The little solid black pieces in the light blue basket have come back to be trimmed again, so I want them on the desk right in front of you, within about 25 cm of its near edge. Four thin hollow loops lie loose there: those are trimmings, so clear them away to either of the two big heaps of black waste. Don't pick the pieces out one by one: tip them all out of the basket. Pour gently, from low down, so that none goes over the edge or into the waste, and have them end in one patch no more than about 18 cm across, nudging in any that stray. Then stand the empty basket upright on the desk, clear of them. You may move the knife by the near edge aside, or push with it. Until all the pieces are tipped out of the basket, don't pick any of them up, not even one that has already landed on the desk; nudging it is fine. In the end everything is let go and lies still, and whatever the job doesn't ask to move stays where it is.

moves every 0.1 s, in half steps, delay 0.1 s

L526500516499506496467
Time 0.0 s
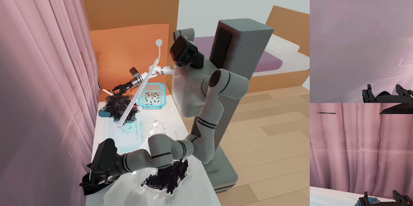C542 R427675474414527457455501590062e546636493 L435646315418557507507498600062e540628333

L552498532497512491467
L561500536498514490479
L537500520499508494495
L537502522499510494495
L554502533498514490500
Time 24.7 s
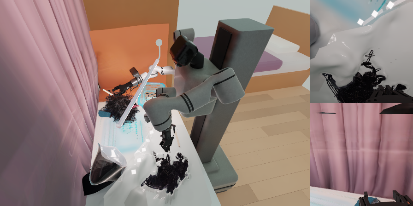C542 R427675474414527457455501590062e546636493 L518690362507594468571518568010e505597340

L502508434488500498491e528524460
L504506458492498499491
L503508466494498501491
L502510464494498501491
L503510466e524520475
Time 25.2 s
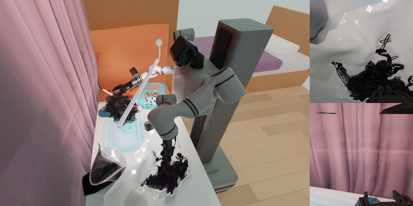C542 R427675474414527457455501590062e546636493 L518692350508592461571523567010e509599334

L502510474496500499491e526526478
L504508476
L502506484498498500491
L500504484
L500504486498500500491e518518491
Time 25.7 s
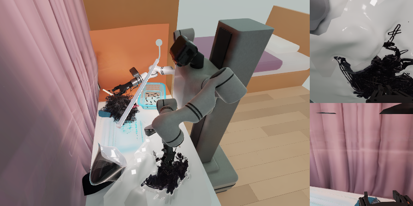C542 R427675474414527457455501590062e546636493 L519694344508591458570524567010e513603329

L500504486496500499491e520524491
L504504490
L503504496500500500516
L501502496500500500516
L501502496500500500513
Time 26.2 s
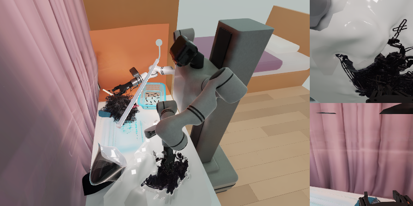C542 R427675474414527457455501590062e546636493 L519695341508590457570525566022e516605328

Le509508495
Le509510495
hold
hold
hold
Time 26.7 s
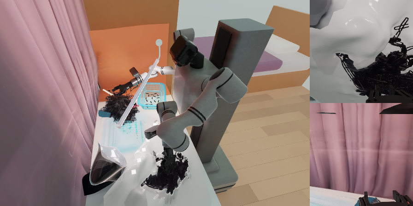C542 R427675474414527457455501590062e546636493 L519695341508590457570526566025e516606328

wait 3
L499492530504500499518
L497484560508500499518
L497482572510502500511
L499488546506502499500
L499492546506502501500
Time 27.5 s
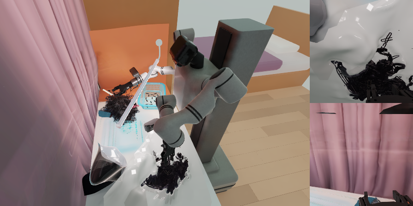C542 R427675474414527457455501590062e546636493 L518692351509592461570522568043e514607333

L499490561508500501500
L499490575510502500500
L499494546506502499500
L499502546506502499500
L499506561508500501500
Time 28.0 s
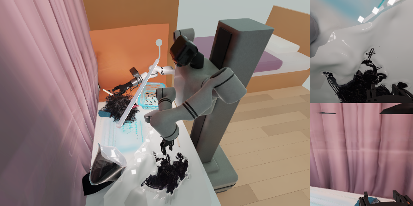C542 R427675474414527457455501590062e546636493 L518690366508594468571517568043e511609342

L498506577512500502500
L498504550508500499500
L497510548506500501500
L496516562508500501500
L496518576512502502500
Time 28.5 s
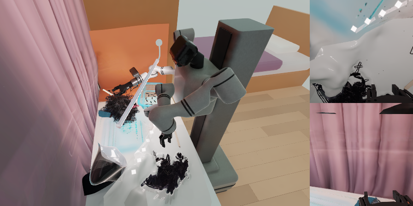C542 R427675474414527457455501590062e546636493 L517693382507597475571513570043e509611350

L497512548508502501500e490494527
L497514548508502501500e490490527
L491518557508500503500
L491520569510500502500
L497514548508500501500
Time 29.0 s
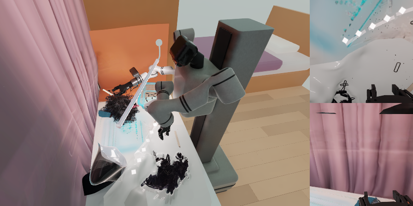C542 R427675474414527457455501590062e546636493 L515697397506598483571508570043e508611359

L493512547508500503500
L487514561508500503500e490486539
L485514573510500504500e489480545
L491508547508502501500
L491506545508502501500
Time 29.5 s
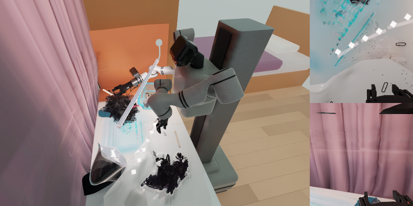C542 R427675474414527457455501590062e546636493 L512700411503599490571505570043e507609368

L483504560508500503500
L481504568510500504500e495478546
L491504547506500503500e491474533
L488500537504500503500
L488500537506500503500
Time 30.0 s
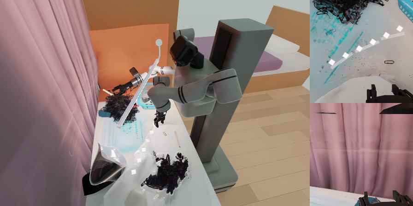C542 R427675474414527457455501590062e546636493 L508701423501600496571503571043e507606376

L491498535506500503500
L490500527e492474523
L492500523504500501500e490470523
L489496519
L488498512
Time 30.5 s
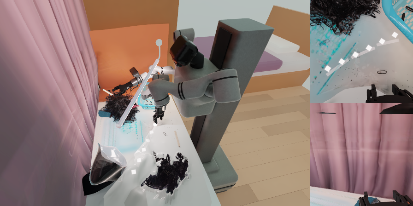C542 R427675474414527457455501590062e546636493 L506701430500600500571501571043e506602381

L492500515
L498500516502500500500e496478516
L498498516e494476513
L493498509502500502500
L493500503
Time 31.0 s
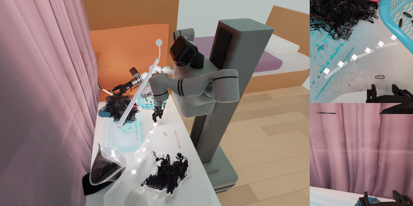C542 R427675474414527457455501590062e546636493 L506701434499600501571500571043e506600384

hold
hold
hold
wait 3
L493512507504500503500
L488524512505500505500
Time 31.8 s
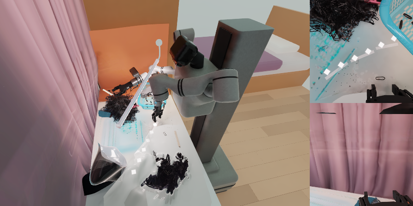C542 R427675474414527457455501590062e546636493 L504702434498600502571500571043e506599385

L488530514505500505500
L487530516
L494520513504500503493e503472531
L498510512504500503493
L504508503500500498489
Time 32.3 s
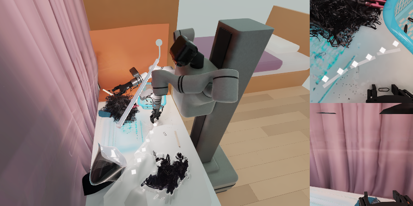C542 R427675474414527457455501590062e546636493 L502708437495600505571500571037e506596388

L500504502500500500492
L500500500500500500495
L500500500
hold
hold
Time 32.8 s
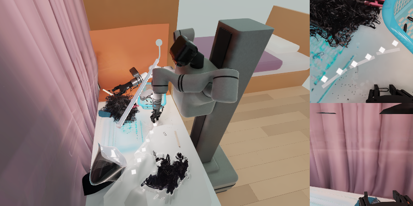C542 R427675474414527457455501590062e546636493 L502708437495600505571500571030e506595389

hold
hold
L500500500500500500471
L502502500500500500471
L502502500500500500474
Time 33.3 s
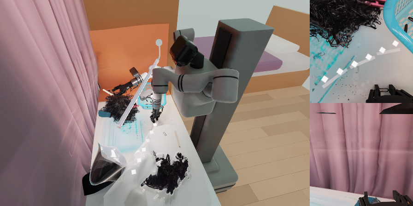C542 R427675474414527457455501590062e546636493 L502708437495600505571500571027e506594389

L502500500500500500474
L500492500500500500474
L500486500
L497470504504500503490
L497456508506500503490e484482475
L491470507e489494480
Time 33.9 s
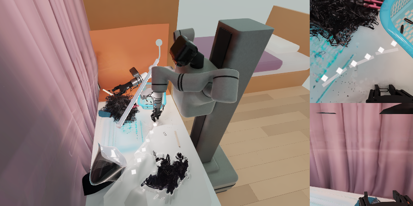C542 R427675474414527457455501590062e546636493 L503704437495600507571499571027e505592388

L490492496
hold
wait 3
L507502469493502495490
L515502440485504490490
L515502427483502489490
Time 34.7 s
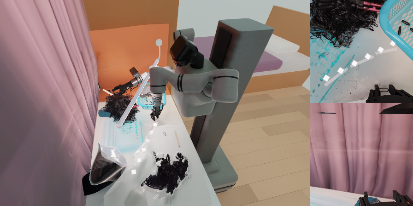C542 R427675474414527457455501590062e546636493 L503702432498600502572500569027e503592385

L508500461491500495490
L508498459491502495490
L515496442487504492490e494510475
L513496427483504491490e494512471
L508498459491502495490
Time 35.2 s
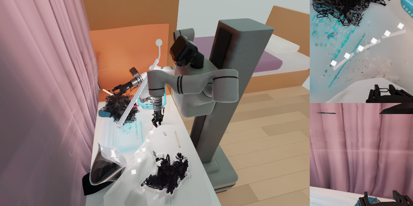C542 R427675474414527457455501590062e546636493 L507701417504599490575503567027e502592380

L510492461491502495490
L515488442487504494490
L515488427483504493490
L506492458490502496490e499510482
L506490460492502497490e498512475
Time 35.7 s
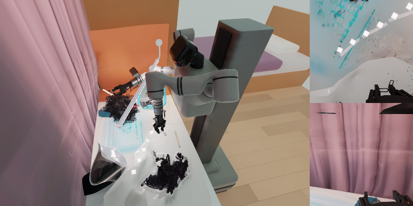C542 R427675474414527457455501590062e546636493 L509699404509598480576507564027e500591375

L513486443489504494490
L513484429484504496490
L511484431486502496490
L509484431488502496490e496508459
L507486428488502498490e499512453
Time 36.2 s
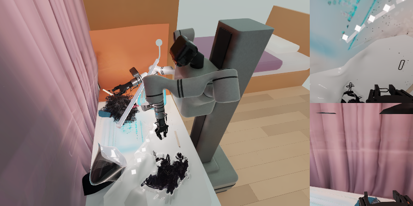C542 R427675474414527457455501590062e546636493 L513695388512594469579510561027e499591368

L504494458494502499490
L500494458494502501490
L501494439492502501490
L503492428490502500490e505518452
L500496458494500501490e509526465
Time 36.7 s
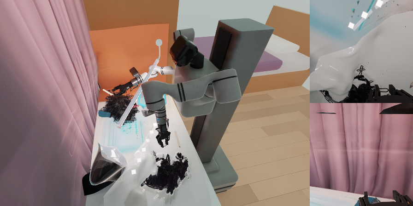C542 R427675474414527457455501590062e546636493 L514693373511591461581515557027e499593360

L502500458494500499490
L501500441492502499490
L499498425490502500490
L497500429492502501490e519524444
L498500435492502501490e525534443
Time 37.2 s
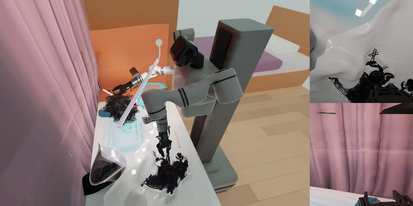C542 R427675474414527457455501590062e546636493 L514692358510589455582518554027e501595350

L503502442492500501490
L501502456
L498502475
L501504480e520526475
L505506481e527532472
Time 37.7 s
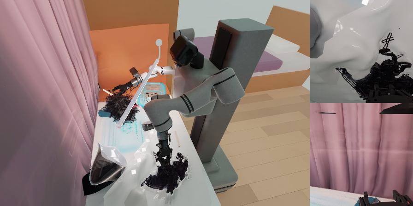C542 R427675474414527457455501590062e546636493 L514693348509587452582521553027e505599341

L508506475
L503504482
L502502486
L501502492500500502515e518522489
L501502494500500502515e520526491
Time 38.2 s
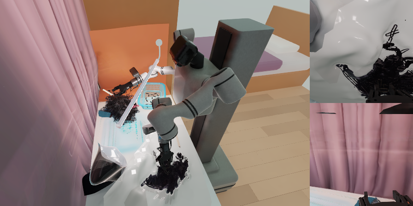C542 R427675474414527457455501590062e546636493 L515693343509587451581522554029e509602336

L506494499500500498512
L502486502
L498490502
L498496500
hold
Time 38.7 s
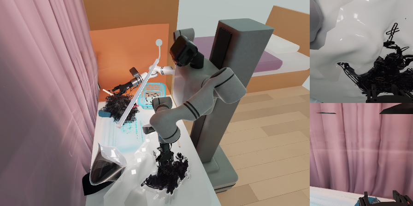C542 R427675474414527457455501590062e546636493 L515692343510587451582521554041e511604335

Le504508501
L501492531504502501485
L507486560508502499485
L507486570510504498490
L506492568510504498500
